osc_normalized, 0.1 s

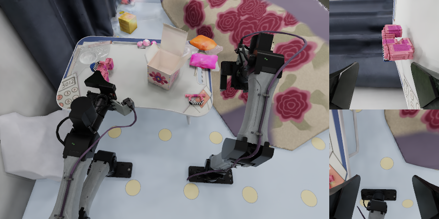R 277 -269 37, 48 2 -88, 1 -100 -2, 87. L 244 230 74, 98 -16 -10, -10 -1 -99, 87. Camera -171 -14 638, 49 1 -87, 5 -100 2

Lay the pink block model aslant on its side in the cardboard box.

[0.000, 0.000, 0.000, 0.000, 0.000, 0.000, -1.00, 0.032, -0.005, -0.017, 0.002, 0.029, -0.002, -1.00]
